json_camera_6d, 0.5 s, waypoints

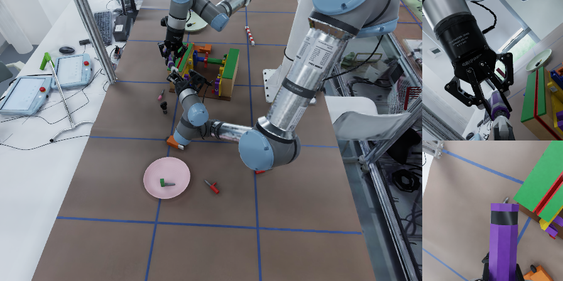R -192 -367 1221, -26 68 69, 90 -9 43, 31. L -160 -299 1164, -37 -68 63, 69 25 68, 11. Camera 1026, 0 -58 -82
{"right": {"position": [-0.192, -0.367, 1.221], "rotation": [-0.350, -0.732, 0.585, 0.900, -0.089, 0.427], "gripper": 0.031}, "left": {"position": [-0.160, -0.299, 1.164], "rotation": [0.615, -0.692, -0.379, 0.694, 0.247, 0.676], "gripper": 0.011}}

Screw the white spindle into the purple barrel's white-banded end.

{"right": {"position": [-0.191, -0.366, 1.221], "rotation": [-0.352, -0.731, 0.585, 0.900, -0.091, 0.427], "gripper": 0.000}, "left": {"position": [-0.162, -0.298, 1.167], "rotation": [0.620, -0.686, -0.381, 0.689, 0.244, 0.683], "gripper": 0.000}}
